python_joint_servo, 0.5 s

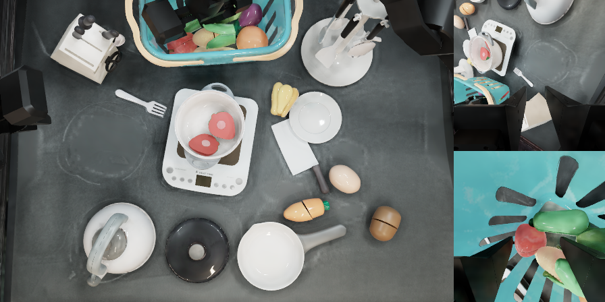R joints -27 142 130 -59 -12 38, 195 61 59, -6 38 -92, 48 -80 -36, 64. L joints 5 50 57 -72 0 83, 11 270 183, 2 -42 -91, -17 89 -42, 25. Camera -110 9 706, 12 -1 -99, -6 -100 0
right.servo_j([-0.474, 2.476, 2.273, -1.037, -0.214, 0.668])
right.gripper.move(0.064)
left.servo_j([0.090, 0.879, 0.994, -1.251, -0.006, 1.444])
left.gripper.move(0.025)

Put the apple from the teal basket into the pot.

right.servo_j([-0.470, 2.486, 2.263, -1.026, -0.249, 0.667])
